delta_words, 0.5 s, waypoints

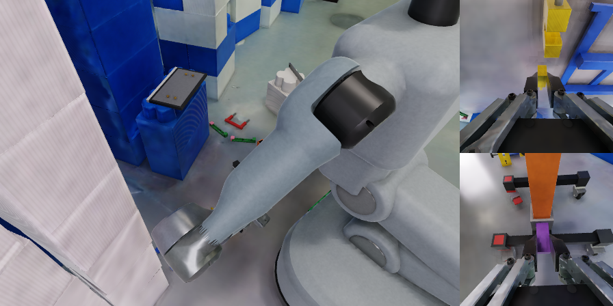R 220 916 781, -58 71 -39, -55 0 83, 18. L -32 968 553, -38 87 32, -63 0 -77, 12. Camera 1000, 0 75 67, 100 0 0

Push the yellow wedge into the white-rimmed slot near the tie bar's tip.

R right 0 tipaway 0 close 18 L right 38 up 55 away 46 tipnear 1 ccw 18 tipright 29 close 12
